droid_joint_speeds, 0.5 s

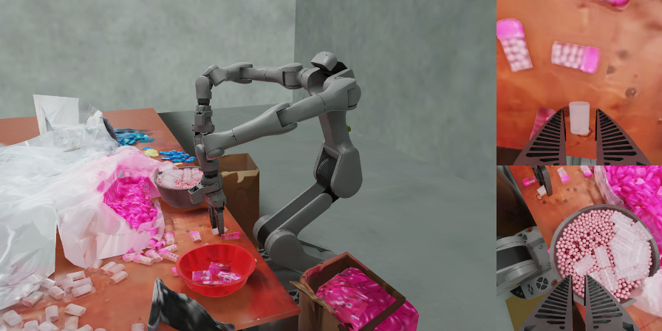R joints 15 -65 -81 -116 38 -75 54, 501 -218 203, 11 21 -97, 88 -47 0, 21. L joints -12 17 114 -37 -170 59 56, 543 149 19, -10 -1 -100, 16 -99 0, 55. Camera 983 1678 869, -33 -88 -34, -94 35 0

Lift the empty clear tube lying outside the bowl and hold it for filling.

[0.00, 0.00, 0.00, 0.00, 0.00, 0.00, 0.00, 0.83, -0.02, -0.04, 0.10, 0.09, -0.06, 0.05, -0.07, 0.72]
